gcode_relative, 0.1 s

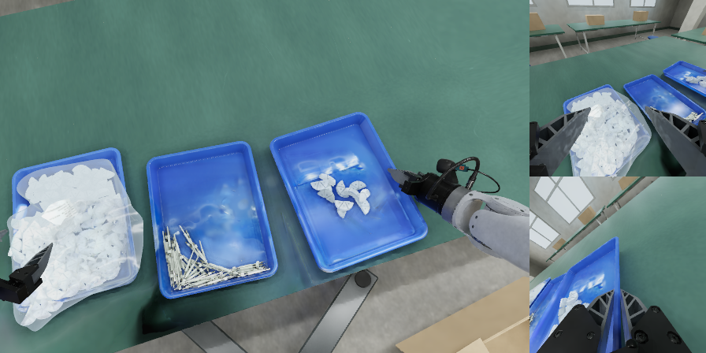R 489 -292 53, 73 47 -49, 14 -81 -56, 6. L 353 400 238, 76 -32 -57, -37 -93 2, 83. Camera 152 38 858, 41 -5 -91, -12 -99 0

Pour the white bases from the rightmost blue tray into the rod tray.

T1 G91 G1 X3.7 Y12.3 Z11.9 A-2.1 B-0.8 C-0.8 S0.0
